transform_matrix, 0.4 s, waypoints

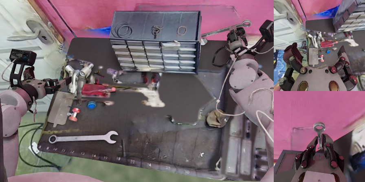R 690 -334 108, 98 8 -17, -11 -52 -85, 13. L 450 243 203, 79 -13 -59, -14 -99 2, 121. Camera 103 -191 871, 40 20 -89, 11 -98 -18
right matrix: 0.159 -0.106 0.982 0.690 -0.852 -0.516 0.082 -0.334 0.498 -0.850 -0.173 0.108; gripper: 0.013
left matrix: 0.591 -0.139 0.795 0.450 -0.065 -0.990 -0.125 0.243 0.804 0.022 -0.594 0.203; gripper: 0.121

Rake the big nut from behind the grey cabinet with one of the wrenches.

right matrix: 0.161 -0.097 0.982 0.691 -0.837 -0.540 0.084 -0.346 0.522 -0.836 -0.169 0.110; gripper: 0.000
